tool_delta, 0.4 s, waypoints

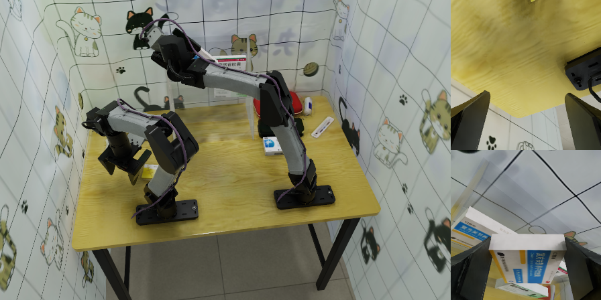R -138 725 1102, -12 10 99, 69 -71 16, 80. L -326 966 755, 4 100 7, 88 0 -48, 87. Camera 1069, 0 74 67, 100 0 0

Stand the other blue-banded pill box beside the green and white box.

R503492502497501503493 L500500500500500500501
